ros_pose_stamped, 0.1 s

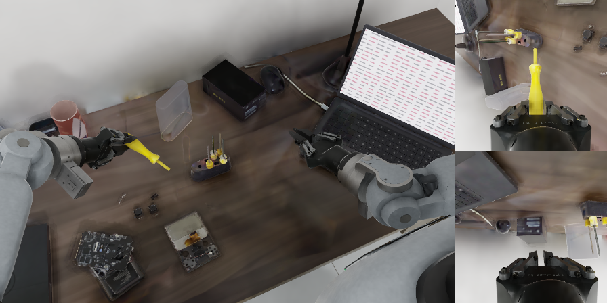R 460 -134 141, 89 14 -42, -16 99 0, 11. L 594 204 123, 35 -63 -69, -13 70 -71, 25. Camera 5 233 971, 48 -22 -85, -41 -91 0
right_pose: {position: {x: 0.4600, y: -0.1343, z: 0.1414}, orientation: {x: -0.068, y: 0.841, z: 0.042, w: 0.535}}
right_gripper: {position: 0.0109}
left_pose: {position: {x: 0.5945, y: 0.2039, z: 0.1233}, orientation: {x: -0.129, y: 0.910, z: -0.368, w: 0.139}}
left_gripper: {position: 0.0246}

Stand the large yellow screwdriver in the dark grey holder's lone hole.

right_gripper: {position: 0.0120}
left_pose: {position: {x: 0.5781, y: 0.1846, z: 0.1372}, orientation: {x: 0.005, y: 0.896, z: -0.385, w: 0.219}}
left_gripper: {position: 0.0124}
